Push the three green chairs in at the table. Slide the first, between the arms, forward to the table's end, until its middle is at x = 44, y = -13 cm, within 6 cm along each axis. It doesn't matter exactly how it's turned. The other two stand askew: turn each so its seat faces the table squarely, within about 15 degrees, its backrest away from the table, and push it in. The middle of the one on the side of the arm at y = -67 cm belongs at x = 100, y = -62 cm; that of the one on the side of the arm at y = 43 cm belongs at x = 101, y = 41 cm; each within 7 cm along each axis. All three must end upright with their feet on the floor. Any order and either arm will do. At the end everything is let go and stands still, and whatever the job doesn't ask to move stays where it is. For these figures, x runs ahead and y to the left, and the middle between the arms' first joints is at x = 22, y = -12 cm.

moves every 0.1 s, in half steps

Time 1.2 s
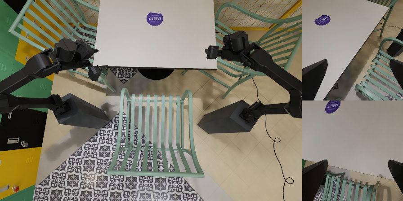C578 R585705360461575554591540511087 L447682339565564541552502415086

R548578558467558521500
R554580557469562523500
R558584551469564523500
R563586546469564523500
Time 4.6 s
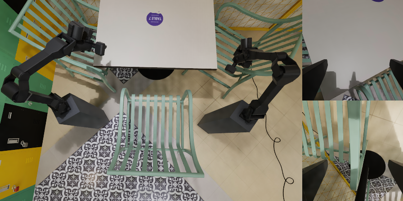C578 R640769376496595531449525418087 L433710374542577548588480456086

L361642618462426487500
L342648597461424483500
L326650573463422481500
L319646546467422478500
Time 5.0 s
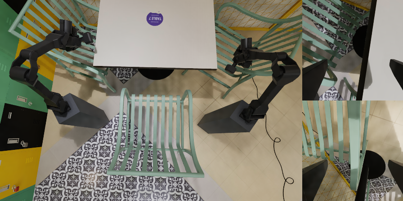C578 R640769376496595531449525417087 L397744395523587543592466521086

L323640517469424478500
L335630491471426478500
L351620472475430477500
L371606459479438479500
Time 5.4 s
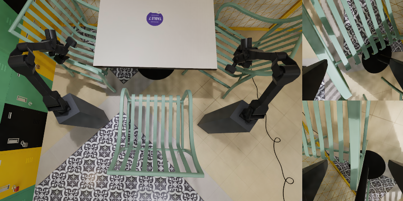C578 R640769376496595531449525418087 L365769392515592535562463569086

L395588454483448482500
L419570457486456486500
L445550465490468487500
L469528480495480493500
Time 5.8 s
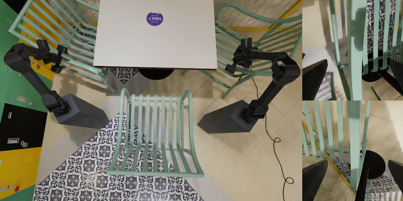C578 R640769376496595531449525418087 L350782384514594531537465586086

L489512491499492496500
hold
hold
hold
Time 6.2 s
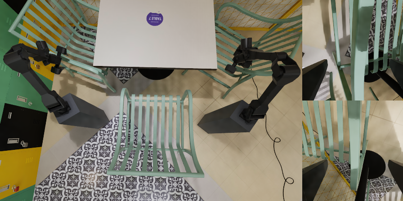C578 R640769376496595531449525418087 L349783383515594532535465587086

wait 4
R497510505 L499506508
R491520511 L496512517
R488522516 L495518521500498500494
R486520516 L495520523500498500494
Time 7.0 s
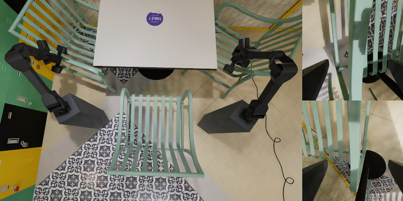C578 R638773378496595530449524418087 L349786387515594532534465587080

R488522514 L497522519500498500490
R488522514 L498522516500498500493
R488522516 L502526514500500500486
R488522516 L502526512500500502494
